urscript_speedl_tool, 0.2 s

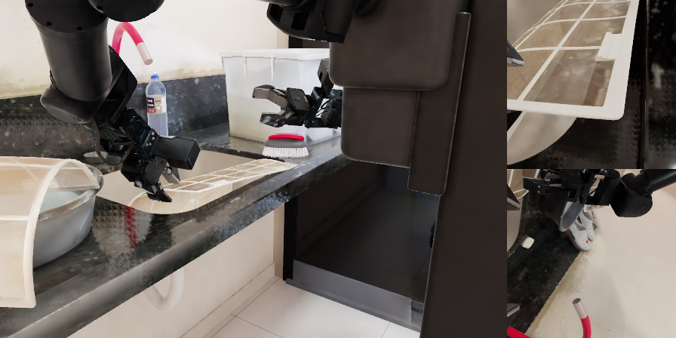R 8 152 983, -95 -10 -29, -20 -51 84, 85. L -177 298 810, 26 76 59, -31 65 -69, 37. Camera 328, 0 30 95, 100 0 0

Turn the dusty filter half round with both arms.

speedl(in_tool([0.015, -0.005, 0.029, 0.02, 0.08, -0.16]), a=5) # right
rq_move(51) # right
speedl(in_tool([-0.021, -0.036, -0.038, 0.11, 0.01, -0.02]), a=5) # left
rq_move(255) # left
